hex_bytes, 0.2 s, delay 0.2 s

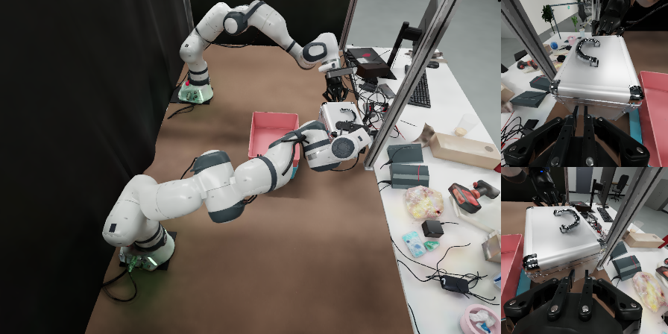R 428 916 841, 38 67 63, 91 -13 -40, 25. L 431 919 1105, 19 68 -71, -98 6 -21, 15. Camera 1180, 0 78 62, 100 0 0

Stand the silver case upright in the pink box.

88A6DD72F7FB803822B548628D875F7D07FF823F3F
